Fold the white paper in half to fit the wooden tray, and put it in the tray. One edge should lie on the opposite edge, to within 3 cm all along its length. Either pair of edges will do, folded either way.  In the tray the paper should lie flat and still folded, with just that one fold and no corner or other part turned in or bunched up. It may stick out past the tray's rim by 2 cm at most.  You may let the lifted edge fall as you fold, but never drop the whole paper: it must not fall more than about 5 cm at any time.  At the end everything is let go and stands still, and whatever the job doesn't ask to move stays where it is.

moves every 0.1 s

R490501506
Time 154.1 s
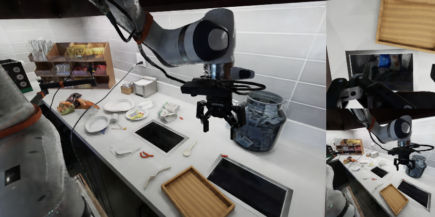C529 R543590349506596473434524571088e442484309

R481502513501501500500
R461505525503502500492
R444506535504503501492
R428506542506503501487
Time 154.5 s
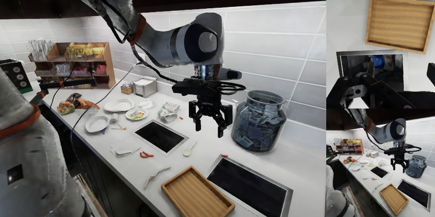C529 R535593356505596474434523572079e440484309

R419505545506503500493
R416506545507504500488
R415507544507504500494
R417510543507504500489
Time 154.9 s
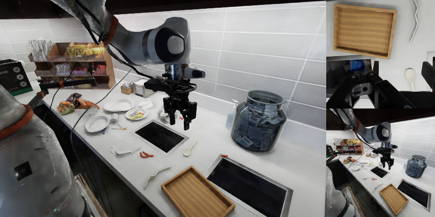C529 R511595372503598478435518574067e432484306

R419512542507505499494
R421515543508505499487
R422517543508505499491
R424520543508505500486
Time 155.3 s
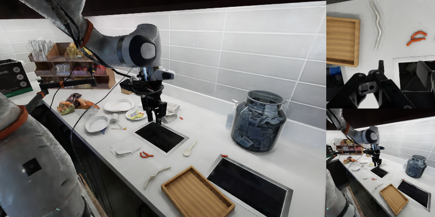C529 R488600386503599484437514576053e428484304

R425522542507505500493
R427526542507505500488
R428531543507505501494
R430540543507505502492
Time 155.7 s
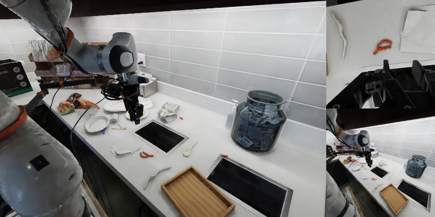C529 R466607399503600491439509579040e427484307

R432546543507506502500
R439554539507506503500
R443560537507506503500
R455560529505505503500
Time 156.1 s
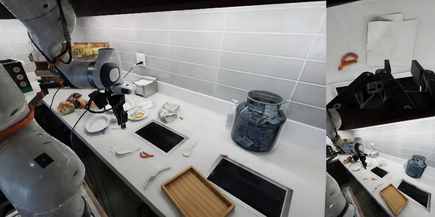C529 R447622410502600498442503582037e432485318

R466559523503504502500
R478550516501502502500
R484542514
R490526512
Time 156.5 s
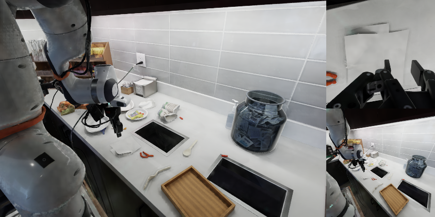C529 R440636413500600499443501582037e439488331

R495513511
R498504509
R501500507
R502499505
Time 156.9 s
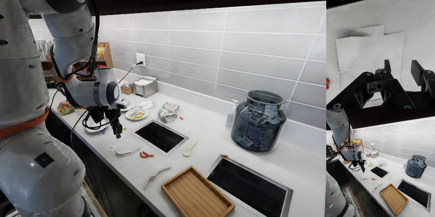C529 R439639415499600499443500582037e442489335

R502499504
R501499503
hold
hold
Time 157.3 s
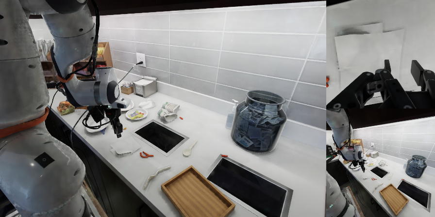C529 R439638416500600500444500583037e442489335

hold
hold
hold
hold
R499511504500501500500
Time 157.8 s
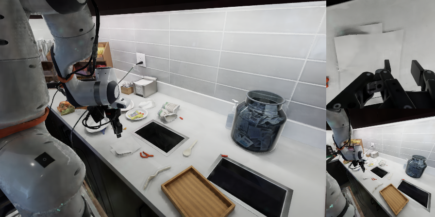C529 R439639416500600500444500583037e442490336

R498520507
R497526509500502500500
R497525509
R497523507
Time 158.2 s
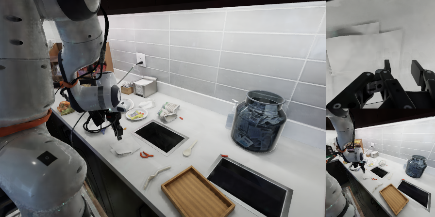C529 R439645417501600500445500584037e445492341

R498519505
R499514503
R499512502
R500510502
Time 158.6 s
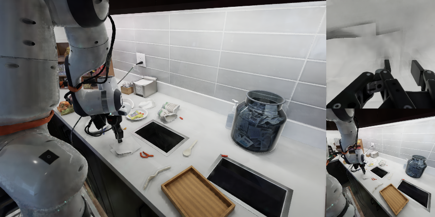C529 R438649418500600500445500584037e447495346

R500508502
R500508501
R500509501
R499508501500500500464
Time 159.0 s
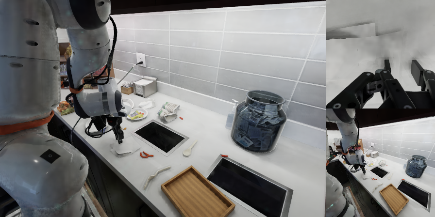C529 R439651418501600500446501584036e447496347

R499508501500500501464
R499509500500500501466
R497509500499500502475
R496510498499500502484
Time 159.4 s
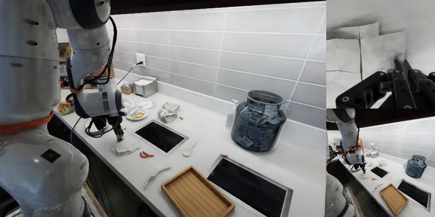C529 R439650420501600501445500584009e447496347

R498510495498501501492
R498509495498500501492
R498509495498500501492
R498509495
R498509495
R498508495497500502529
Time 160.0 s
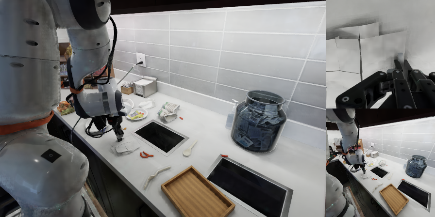C529 R439650420501600501446500584009e447496347

R498506495496500503529
R499500495496500503528
R500495492496501502519
R502478490496500502510
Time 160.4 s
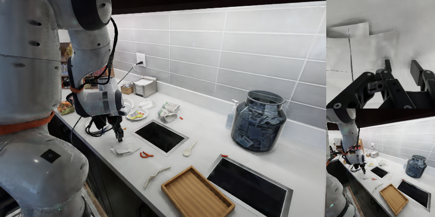C529 R438650421500600501446499584037e447496347

R502462490496500501500
R503462492
R504467493
R504476491
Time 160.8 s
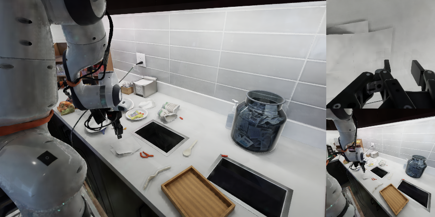C529 R438645421499600499447500585038e446494344

R503485490
R503489489
R503490489
R503490490
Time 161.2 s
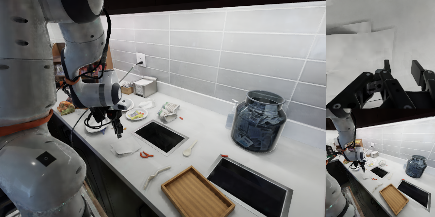C529 R438643420498600498446501584038e445493342

R502491493
R501494495
R500497498
hold
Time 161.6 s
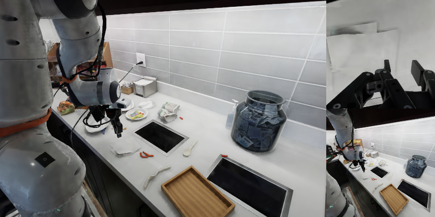C529 R439640418499600498446502584038e444491339

R500502501
R500502502
R500502502
R499502502
R499502502
R499502502
R499502502
R499502502
R499502502
R499502503
R500512504501501501500
R501519505502502500500
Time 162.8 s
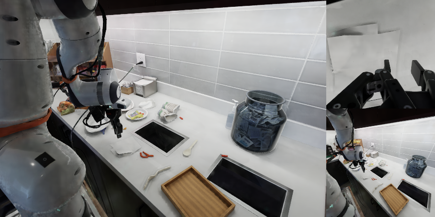C529 R439641418499600497446502584038e444492340

R502523506503502500500
R501524506503502499500
R499522506
R498517506
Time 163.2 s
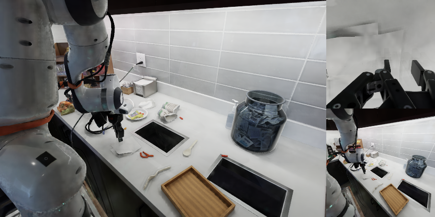C529 R439647418498600498447500585038e447494344

R498513507
R499511507
R499510506
R499510506
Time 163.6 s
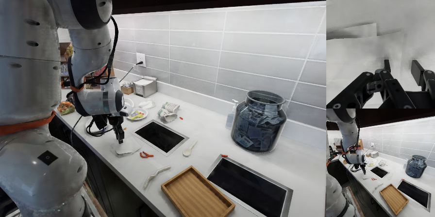C529 R439650418498600498448500585038e448496347

R498511505
R498510505502500499463
R498510505502500499463
R498510505502500500465
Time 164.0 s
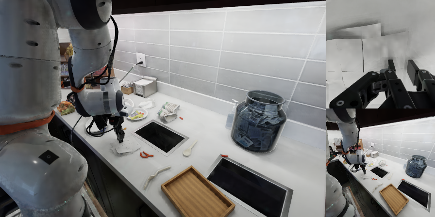C529 R440650419499600499448500585022e448496347

R496511504501500500474
R495512503501500500483
R497512499500500500492
R497511499500500500492
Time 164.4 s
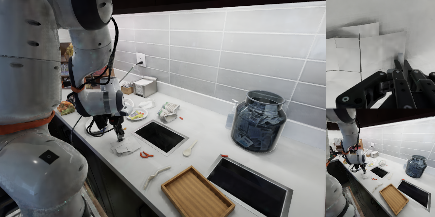C529 R440650420499600500447500585009e448496347

R497511499500500500492
R497511499
R497511499
R497510499500500499529
R497508499500500499529
R497502499500500499528
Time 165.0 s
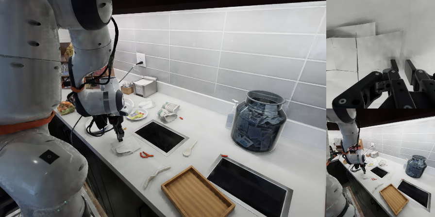C529 R439650420499600500447499585023e448496347

R499497497499500499519
R499481496499501499511
R499464496
R500464497
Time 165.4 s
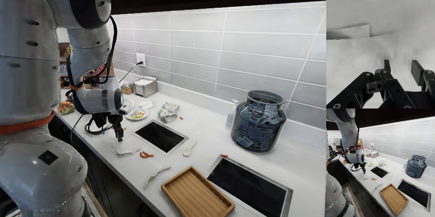C529 R438647420498600500448499586038e447495346

R503470497
R504481494
R503490492
R503495491
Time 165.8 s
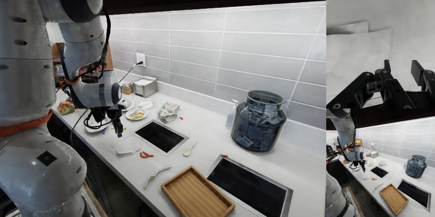C529 R438643421499600500448499586038e445493342

R503495492
R502495493
R501495496
R500496498
